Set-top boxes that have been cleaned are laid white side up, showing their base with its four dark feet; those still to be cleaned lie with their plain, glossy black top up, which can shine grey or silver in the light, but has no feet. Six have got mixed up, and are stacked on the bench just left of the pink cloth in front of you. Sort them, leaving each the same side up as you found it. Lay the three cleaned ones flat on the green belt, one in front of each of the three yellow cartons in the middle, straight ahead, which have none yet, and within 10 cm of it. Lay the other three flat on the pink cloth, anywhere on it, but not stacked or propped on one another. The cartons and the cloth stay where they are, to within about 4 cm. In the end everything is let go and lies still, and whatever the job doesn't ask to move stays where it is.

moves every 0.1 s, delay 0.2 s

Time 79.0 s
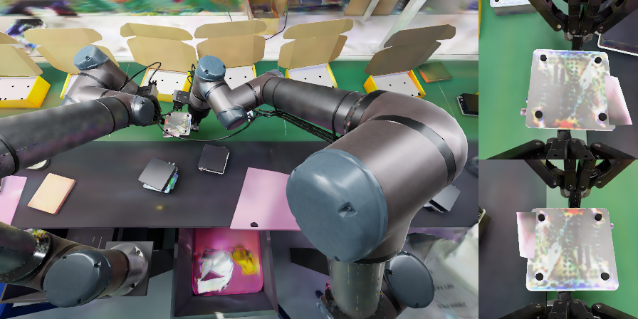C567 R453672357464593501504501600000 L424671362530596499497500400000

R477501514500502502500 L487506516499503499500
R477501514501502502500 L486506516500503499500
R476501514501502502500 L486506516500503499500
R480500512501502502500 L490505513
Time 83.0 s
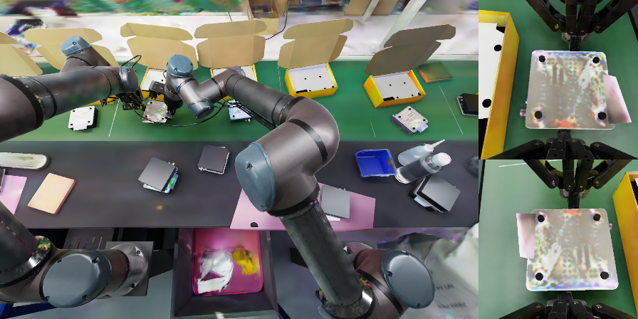C567 R423686380460592505515501599000 L395684387530595496484500401001

R496500502 L501507501
R496500502 L501507501
R496500502 L501506502
R496500502 L501506502
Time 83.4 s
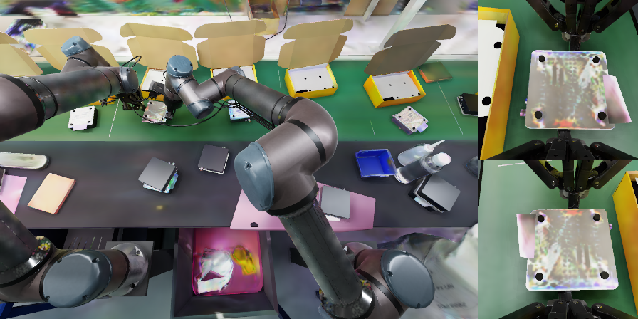C567 R422687381460592505515501599000 L394685388530595496484500401001

R496501502 L501506502
R496501502 L501506501
R496500501 L501505501
R497499501 L502505500
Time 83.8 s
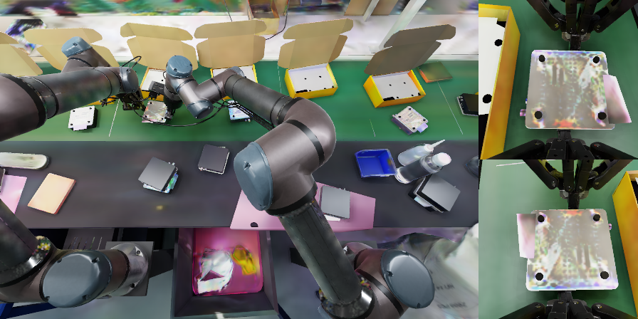C567 R422687381460592505515501599000 L394686388530595496484500401001

R497498501 L502504500
R498498500 L503504500
R498498500 L503504500
R498498500 L503504500
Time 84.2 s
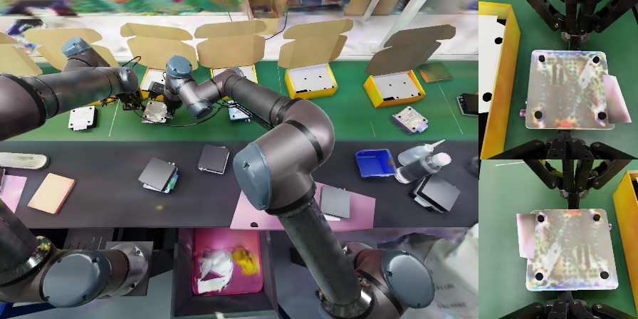C567 R421688381460592505515501599000 L394686389530595496484500401001

R498498500 L503504500
R498498500 L503503500
R498498500 L503503500
R498498500 L503503500
R498498500 L503503500
R498498500 L503503499
R498498500 L503503499
R502498500 L499503500
R506498499 L495503501
R507493495 L495499497
R509488492 L496495494
R509483490 L497491490
R508481488 L499486488
R508480487 L500482487
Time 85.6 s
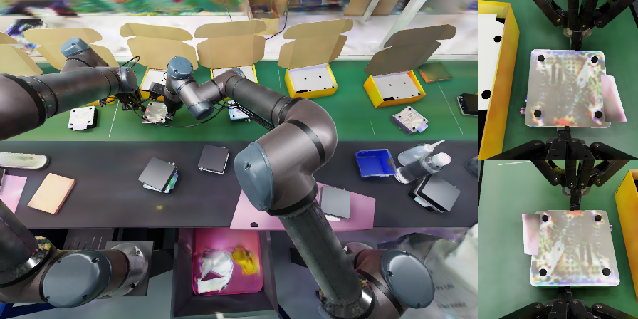C567 R422687380460591505515501599000 L393686388530595495484500401001

R507479486 L500482486
R507479485 L501481486
R506479484 L501481485
R505483487 L501485488
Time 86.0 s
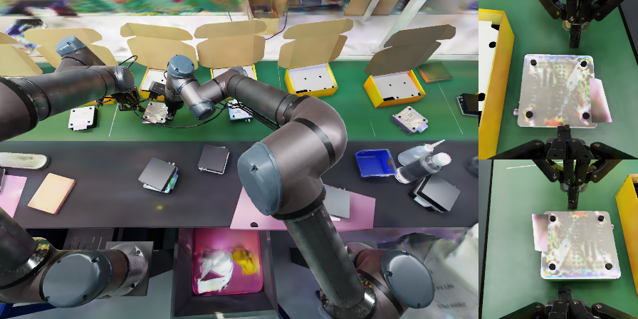C567 R424683377460591505515501599000 L393682385530595495484500401001

R505485486500501500500 L502487487
R505487484499502500500 L503490485499501500500
R505488481 L504491483498502500500
R505488479498503500500 L505491481498502500500
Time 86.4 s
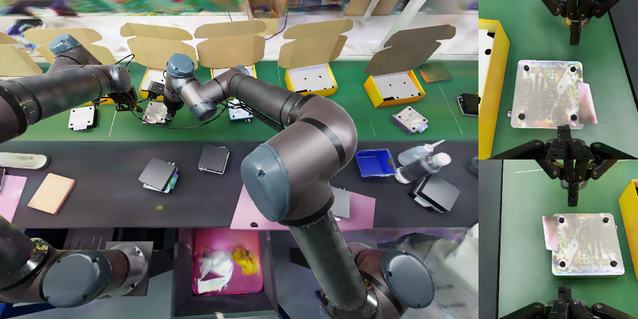C567 R426679373460591505515501599000 L393678381530595495484500401001

R505489478498503499500 L505491479498503500500
R505489478498503499500 L506491479498503501500
R505489478498503499500 L506491479498503501500
R505489477498503500500 L505492479497503501500
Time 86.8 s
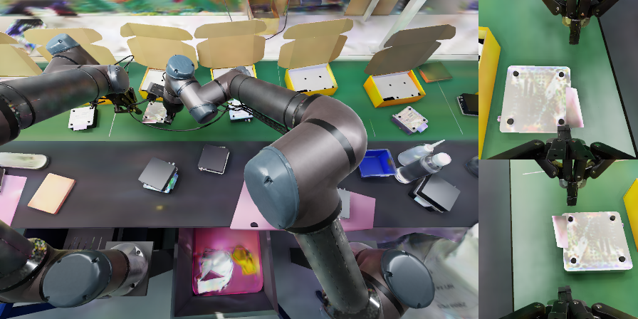C567 R427677368460592505517502598000 L394676377530595493483498402001

R504491481498502500500 L504493483498502500500
R504491481498502500500 L504494482498502500500
R504492481498502500500 L504494482498502500500
R505492479498503500500 L505494481498503501500
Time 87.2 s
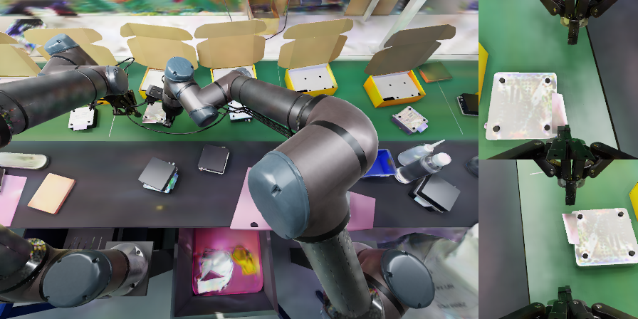C567 R428675363461592504520504598000 L395674372529595490480496402001

R505492478498503500500 L506494479498503501500
R506491477498503500500 L506494479498503501500
R506491477498503500500 L506494478498503501500
R506491477498503500500 L505494478498503501500
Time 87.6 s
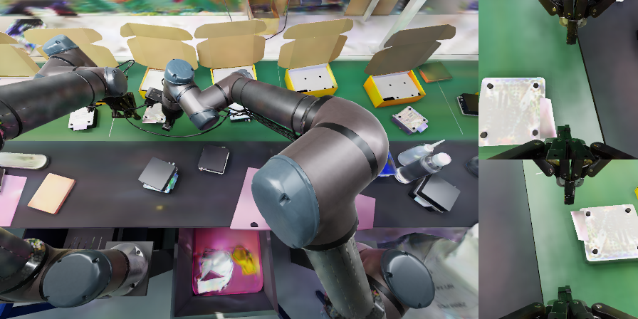C567 R429674358461592503521506597000 L396673367529595488479494402001

R505491477498503500500 L505494478497503501500
R504493481498502500500 L504495482498502500500
R504493481498502500500 L504495482498502500500
R504493480498502500500 L505495482498502500500
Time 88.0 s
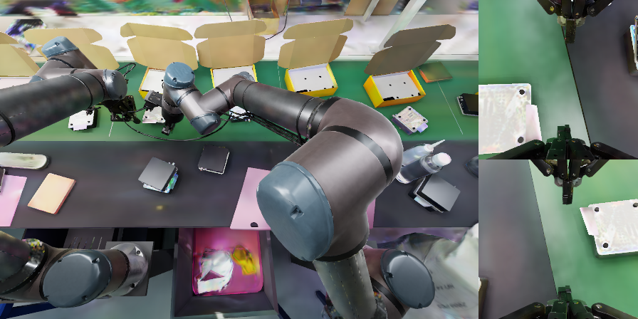C567 R430672353462592502524508597000 L397672362528595485476492403001

R505493479498503500500 L505495481498503501500
R505492477498503500500 L506495480498503501500
R505492477497503500500 L506495479498503501500
R505492476497503500500 L505494478498503501500
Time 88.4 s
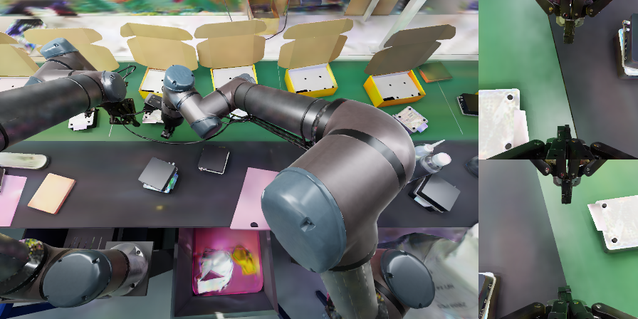C567 R431671348462592501525510596000 L398670358528595483475490404001

R505492476497503500500 L505494478498503501500
R506493476497503500500 L505494478497503501500
R505494480 L504496482498502501500
R505494480 L505496482498502501500
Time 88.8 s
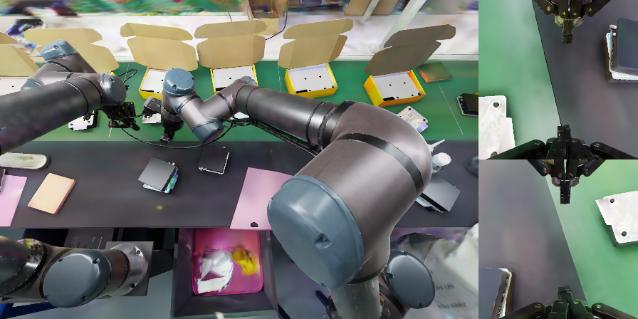C567 R432670343462593499528512595000 L399669352526595481472488405001

R505494480498502500500 L505496482498502501500
R505493479 L505495481498503501500
R505493478498503500500 L505495479498503501500
R505493477498503500500 L505495479498503501500
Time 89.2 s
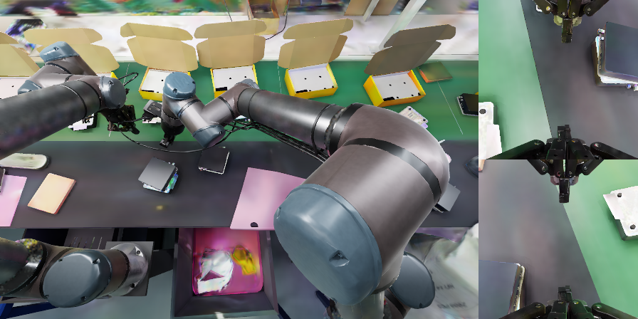C567 R434669338462593498529514595000 L401668348525594479471486405001

R505492476498503500500 L505495478498503501500
R505492476498503500500 L505495478498503501500
R505492476497503500500 L505495478497503501500
R505494481498502500500 L504496482498502500500
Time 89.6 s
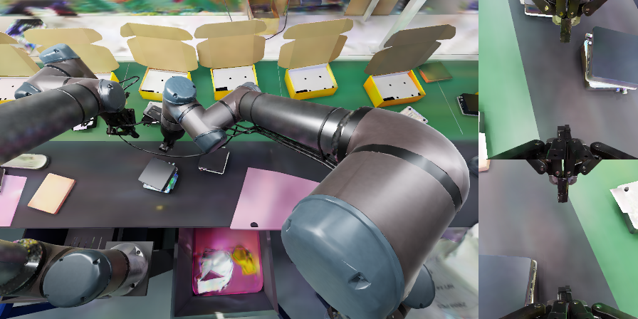C567 R435667332462593497532516594000 L402667343524594476469484406001

R505494480498502500500 L504496482498502500500
R505494480498502500500 L504496482498502500500
R505494478498502500500 L505495481498503501500
R505494477498503500500 L505495479498503501500
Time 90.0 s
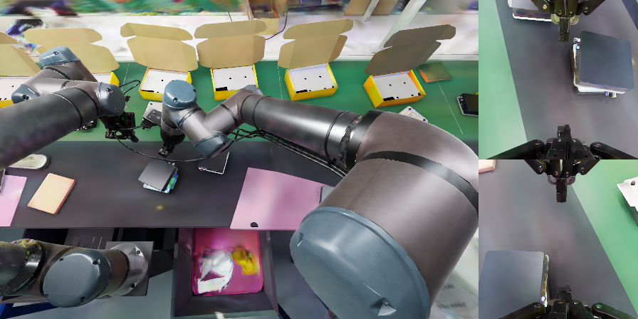C567 R436666327463593496533517593000 L403666338523594474467483407001

R505494476497503500500 L506495479498503501500
R505494476497503500500 L505495478498503501500
R506493476497503501500 L505495478498503501500
R506493476497503501500 L505496478498503501500
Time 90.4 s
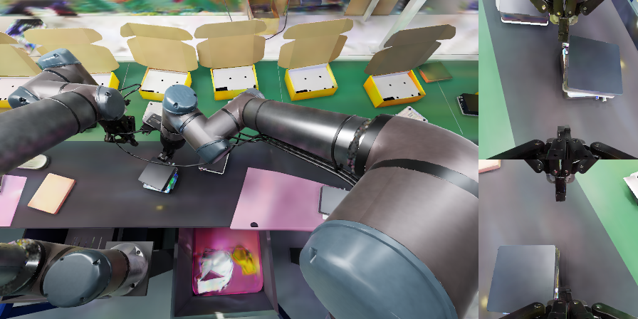C567 R437665322463593495535519592000 L404665333522593472465481408001

R505494480 L504497482498502501500
R504495481 L504497483498502501500
R504496483499502500500 L504498484498502501500
R504497483 L504498485
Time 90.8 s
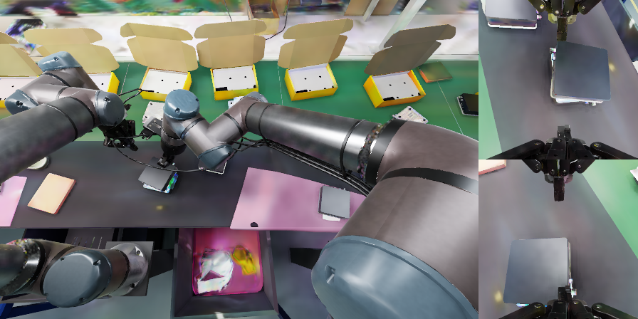C567 R438664316462592493537522590000 L405664328521593470463479409001

R504497484499502500500 L504498485498502501500
R504497485 L504499486
R504497486498502500500 L503499487
R503497487 L503499488499502501500
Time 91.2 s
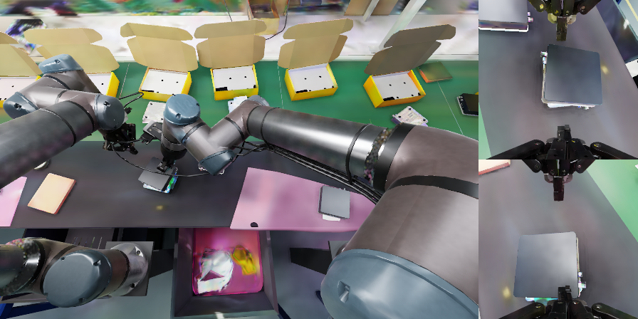C567 R439664312462592493538523590000 L406663324520593468462477410001

R503497488 L503499489
R503498489 L502499490
R503498490 L502499492
R502498491499501500500 L502499493499501500500
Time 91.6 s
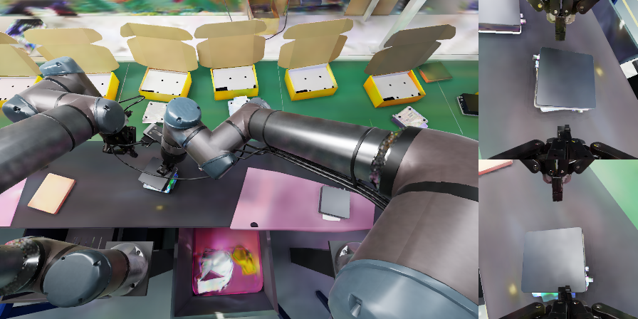C567 R440663309462592492540524589000 L407663321519592467461476411001

R502498492 L502499493
R502498493 L502499494
R502498493 L502499494499501500500
R502498494499501501500 L502500495
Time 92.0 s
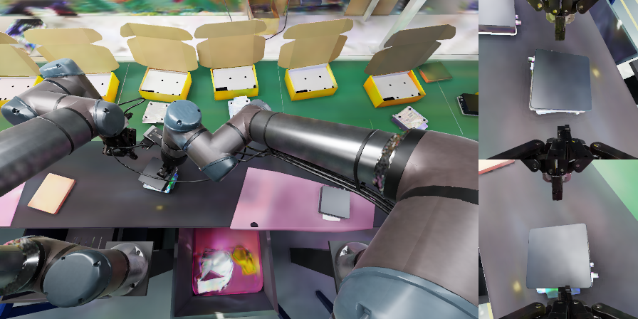C567 R440663307462592492540524588000 L407663319519592466460476412001

R501498494 L501500496
R501498495 L501500496
R501498495 L501500496
R501498495 L501500496500501501500
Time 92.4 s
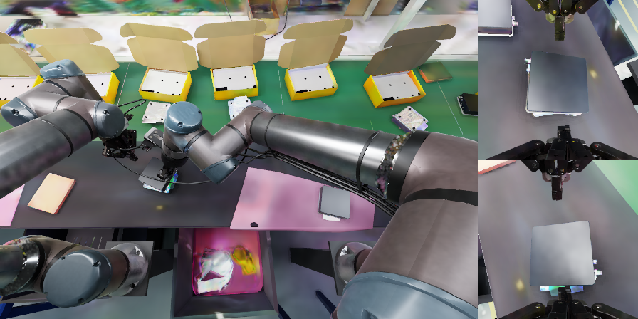C567 R441663306462592491540525588000 L407662318518592465460475412001

R501498496 L502499496
R502498496 L502499496
R502498496 L501499497
R502498496500501500500 L501500497
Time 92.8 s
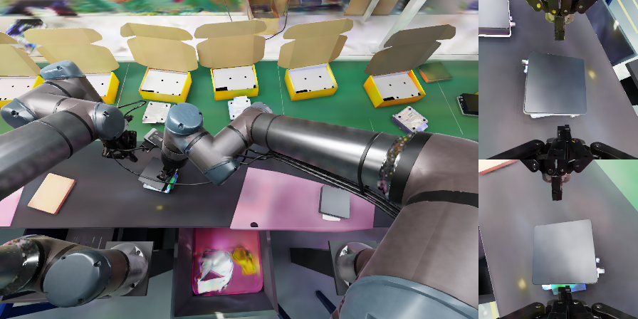C567 R441663305462592491541526588000 L408662317518592465459475412001

R501498496 L501500497499501500500
R501498496 L501500497
R501498497 L501500497
R501498497 L501500498
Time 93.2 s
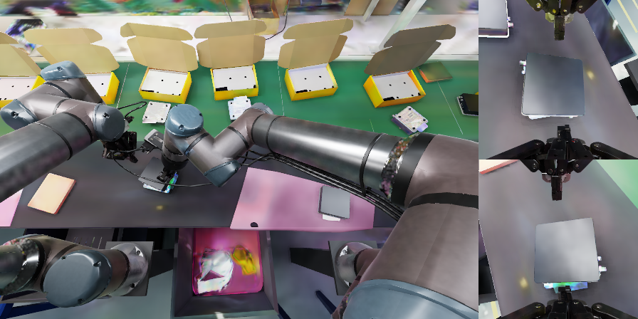C567 R441663304462592491541526587000 L408662316518592465459474412001

R501498498
R501498499
hold
hold
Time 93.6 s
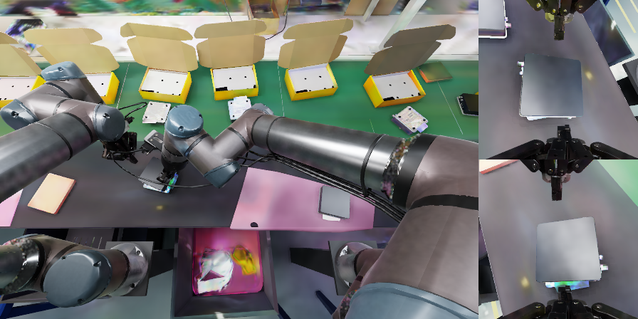C567 R441662303462592491541526587000 L408662315517592464459474413001

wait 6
R500507500 L500506500
R500512500 L501512499
R500518500 L501517498
R500523499 L502522497500499500500
R500525499499499500500 L502525497
R499526499 L502526497
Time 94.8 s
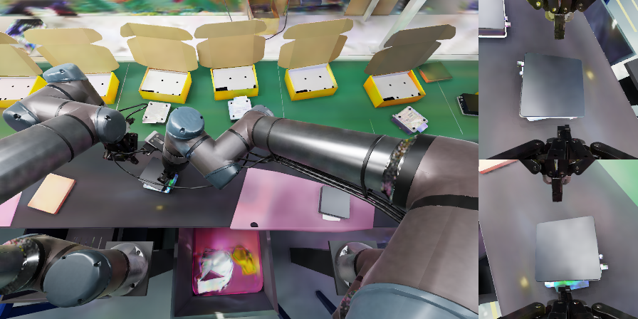C567 R441664303461592491541526587000 L408664315517592465458474413001

R499527499 L502526497
R499527499 L502526497499499501500
R500521500 L501521497
R500520500 L501520498
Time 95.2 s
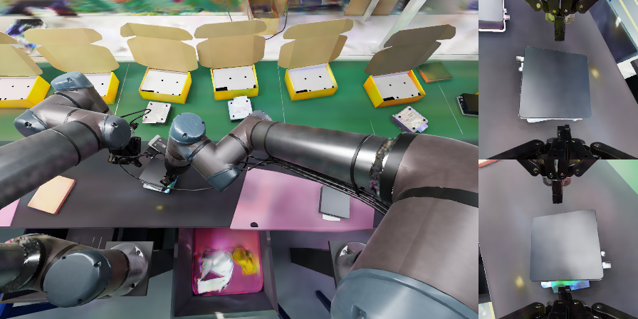C567 R441669303461592491541526588000 L409670314518592465459475412001

R500520500 L500519498
R499518501 L501517498
R498515501 L502515498
R496511502 L504511497
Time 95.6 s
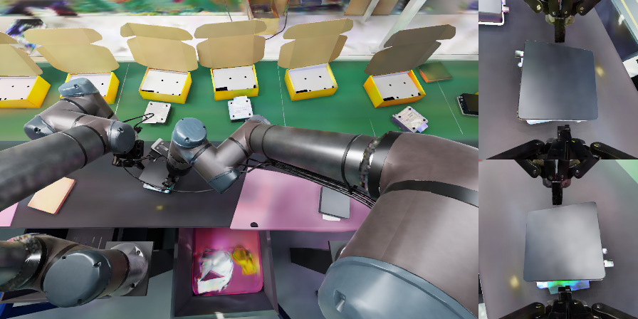C567 R441674303461592491541526588000 L409674314517592465460474412001

R495508502 L506507497
R494504503 L506504497
R493501503 L506501497
R493499503 L506500497
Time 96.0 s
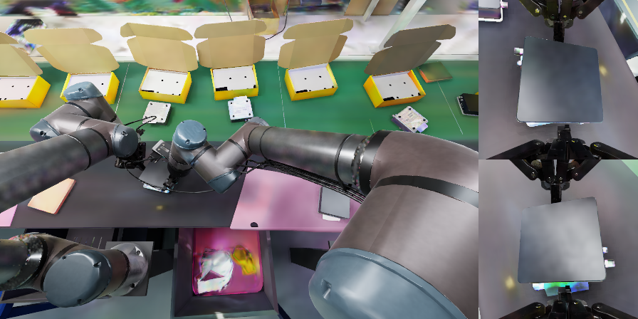C567 R440677303461592490541526588000 L410677313517592465460474412001

R494498502 L505498497
R494498502 L505497497
R494498502 L505496497
R495492502 L504491498
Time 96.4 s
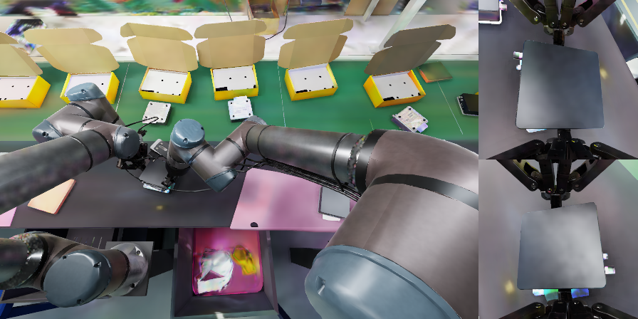C567 R439676304461592490541526588000 L411677313517592464460474412001

R495486502 L505485498
R496480502 L505481498
R496475503 L505477499
R495471503 L505475499
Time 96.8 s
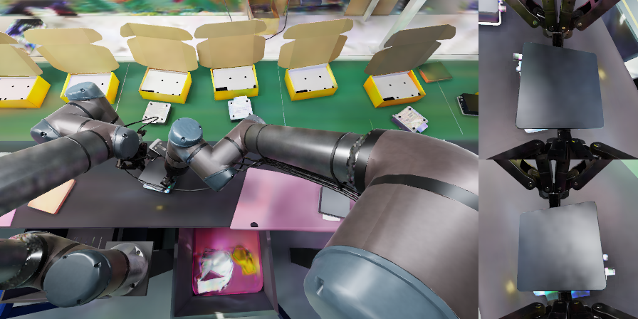C567 R439676303463592490541527587000 L411675312516592465460473412001

R495470502 L505475499
R495470502 L505474499
R495473503 L505477499
R495479503 L504483499
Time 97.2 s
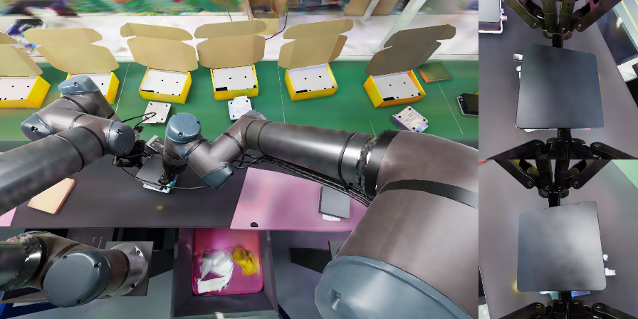C567 R439671303463592489541527587000 L411670312516592465460473412001

R495485503 L504489499
R495490503 L504493499
R495492503 L504496499
R495494503 L504497499
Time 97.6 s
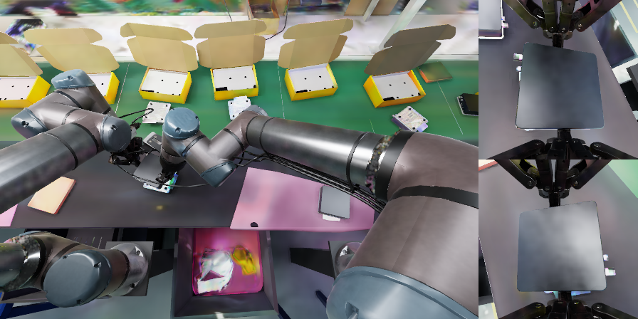C567 R439667303463592490541526587000 L411666313516592465460473412000

R495495503 L504498499
R495495503 L505499499
R495495503 L505499499
R495496502 L505499499
R495496502 L505499499
R495496503 L505499499
R495496503 L505499498
R495496502 L505499498
R495496502 L504499498
R495496502 L504499498
R501496501501499501500 L510499496500499499500
R507496499 L516500495
R513496497 L522500493
R517496497501498501500 L526500492500498498500
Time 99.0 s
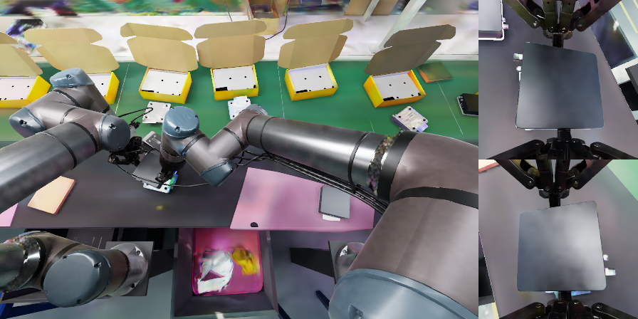C567 R439666303463592490541526587000 L411665312516592465460473412000

R519497496 L528500490
R520497495 L529499490
R520497495500498502500 L529499490
R521496495 L529499490499498499500
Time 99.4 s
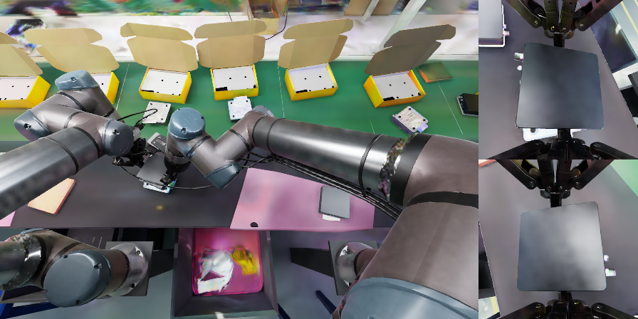C567 R443666302463592489540526588000 L416665311517592465461474412000

R517497496 L525499491
R517497496 L525500491
R516497496501498501500 L525500491
R518498496 L526501491
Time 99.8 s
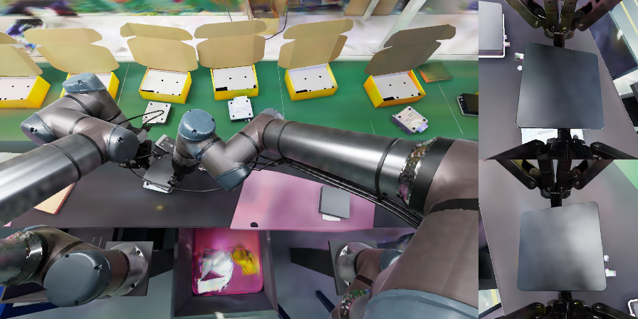C567 R449666301463592489539527588000 L421665309517592465462474411000

R519498496 L527501490500498499500
R520498496 L528501490
R520498496 L529501490
R520498495501498502500 L529501490
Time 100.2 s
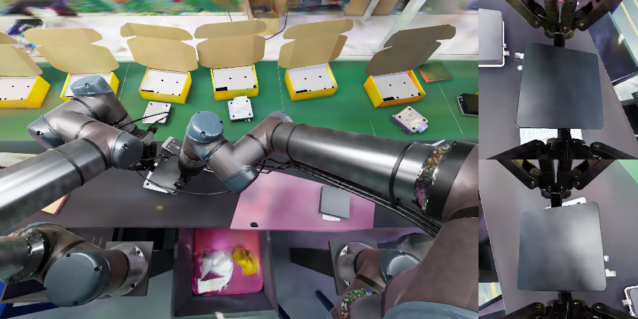C567 R454666299463592488538526589000 L426665308518592465463474411000

R520499495 L529501490
R516498497 L525501492
R516498497 L525501492500499499500
R516498496 L525501491500498499500
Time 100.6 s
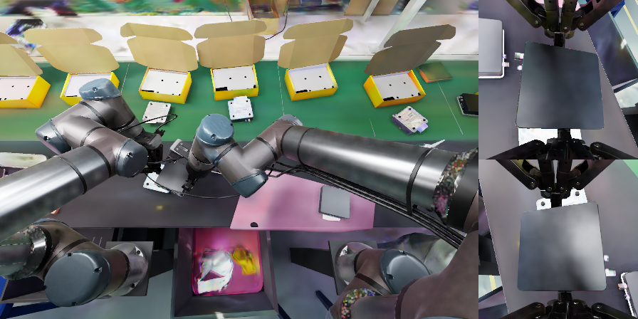C567 R459666298463592488537526589000 L431666306518592466464474410000

R517499496500499501500 L526501491
R519499495 L527501490
R520499495500498501500 L528501490499498498500
R520500495 L529501490
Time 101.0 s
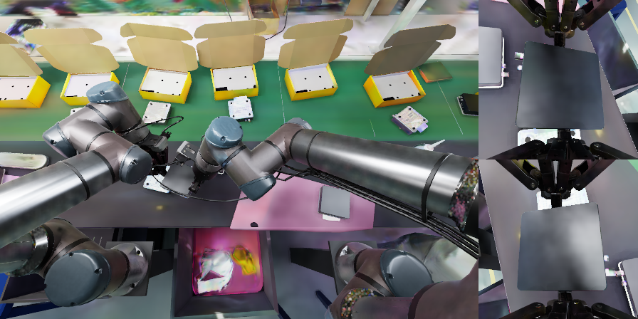C567 R464667296463592488536526590000 L436666304518592466465474410000

R521500495 L530501490
R521500495 L530502490
R516500496501498501500 L525501492500499499500
R516500496 L525502492
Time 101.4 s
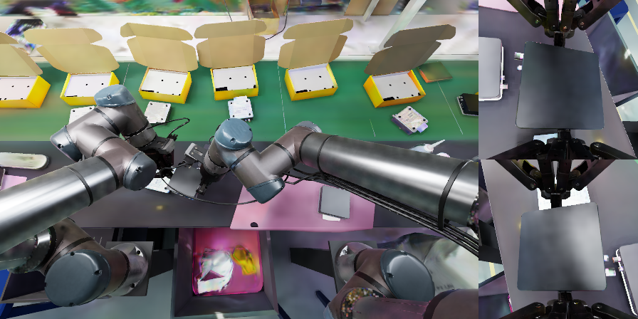C567 R470667295463592487535526590000 L441667302519592466466474410000

R516500496 L525502491
R518500495 L527502491500498499500
R519499495500498501500 L528502491
R520499495 L529502490
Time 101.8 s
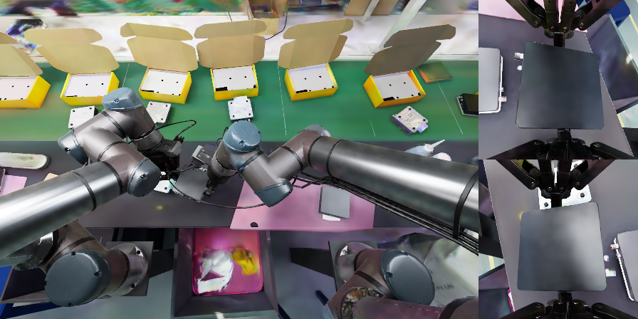C567 R475668293464592487534526590000 L446667301519592467467474409000

R520500495 L529502490
R520500494 L529502490499498499500
R521500494500498502500 L530503490
R516500495 L525502491
